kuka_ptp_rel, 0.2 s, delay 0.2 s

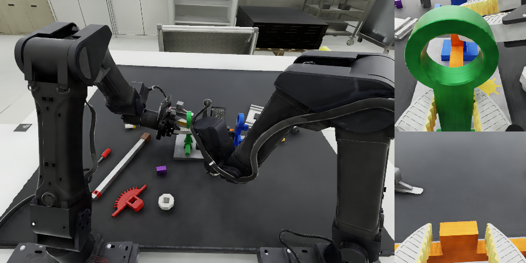R joints 55 113 38 51 53 21, 349 -18 111, 97 -3 -24, -4 -100 -2, 36. L joints -3 122 60 -2 73 64, 360 64 90, 3 -97 -26, -100 -2 -1, 22. Camera -155 38 522, 76 -1 -65, 2 -100 4

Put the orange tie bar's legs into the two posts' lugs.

R: PTP_REL {A1 0.02, A2 0.05, A3 0.05, A4 -0.04, A5 0.03, A6 0.01}
R: GRIP(35.6)
L: GRIP(20.4)
